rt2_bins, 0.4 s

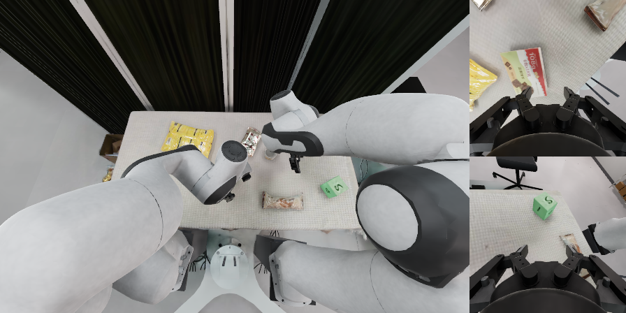R 381 -261 117, -40 -45 -80, -91 28 30, 85. L 243 66 107, -11 15 -98, -82 -57 0, 72. Camera 96 4 849, 37 2 -93, 9 -100 1

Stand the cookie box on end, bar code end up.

0 128 151 128 152 118 143 1 129 166 125 133 129 142 38
